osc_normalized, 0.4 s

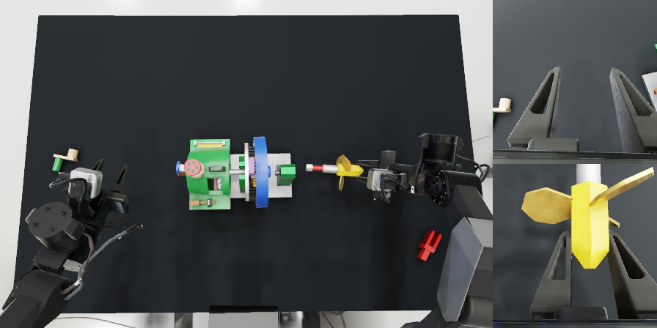R 415 -249 94, 22 74 -64, 96 -6 27, 26. L 405 269 221, 86 -11 -51, -20 -97 -14, 39. Camera 325 3 853, 14 0 -99, 0 -100 0

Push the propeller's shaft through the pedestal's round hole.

[-0.001, 0.065, 0.001, 0.030, 0.000, 0.112, 1.00, -0.226, 0.158, -0.061, -0.042, 0.082, 0.002, 0.18]
